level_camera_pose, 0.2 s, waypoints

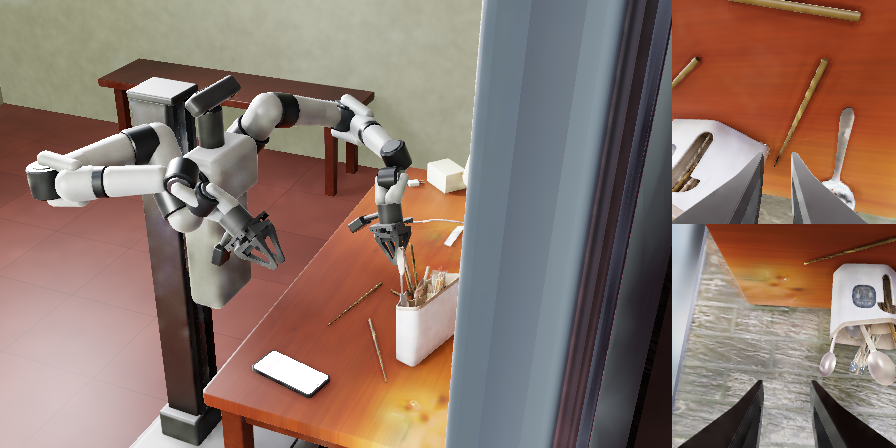R -121 880 1433, 70 63 -35, 39 7 92, 29. L 142 1027 1678, 14 92 -36, 54 24 81, 18. Base. Camera 1133, 0 49 87, 100 0 0
R470720608570563465539507592029 L536757669514592464554524581018 B500500500

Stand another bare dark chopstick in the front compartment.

R470720608570563466539507592029 L535761672524591467566510574019
